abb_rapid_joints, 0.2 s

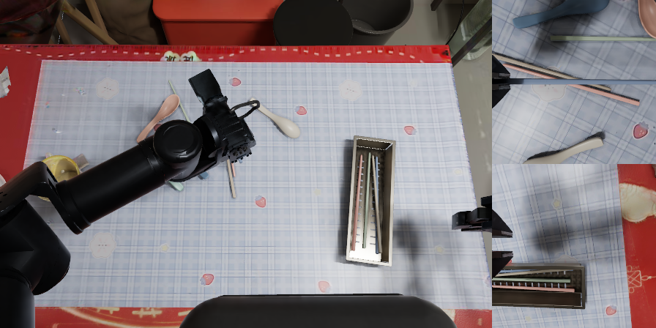R joints -42 -92 69 -111 48 -51 28, 265 -371 181, 4 26 -97, 14 96 26, 15. L joints -42 27 -68 -87 131 8 77, 433 58 98, 13 -4 -99, 44 -89 9, 6. Camera 156 33 908, 29 0 -96, 1 -100 0
T_ROB_R: MoveAbsJ [-42.1,-92.3,69.5,-111.2,48.4,-51.2,27.9], vmax, fine, tool0;
T_ROB_R: g_MoveTo 14.7;
T_ROB_L: MoveAbsJ [-41.9,27.1,-68.3,-87.5,131.3,8.1,77.3], vmax, fine, tool0;
T_ROB_L: g_MoveTo 5.9;

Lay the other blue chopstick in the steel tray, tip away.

T_ROB_R: g_MoveTo 15.6;
T_ROB_L: MoveAbsJ [-39.9,26.5,-68.0,-93.7,132.8,8.9,75.4], vmax, fine, tool0;
T_ROB_L: g_MoveTo 0.0;
